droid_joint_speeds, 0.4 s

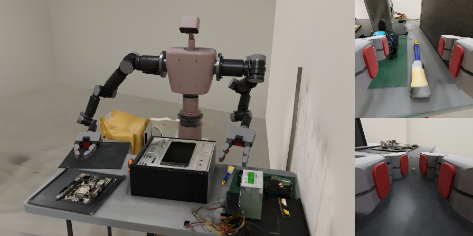R joints -104 47 -134 28 -144 -84 21, 469 -531 23, 96 28 -10, 28 -96 0, 27. L joints -27 -114 111 -121 54 -9 -21, 412 313 72, 94 -13 -31, -14 -99 0, 106. Camera 2072 432 912, -91 -23 -34, -24 97 0

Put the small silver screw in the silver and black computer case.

[0.01, 0.01, 0.00, -0.02, 0.00, 0.00, 0.00, 0.75, 0.00, 0.00, 0.00, 0.00, 0.00, 0.00, 0.00, 0.00]
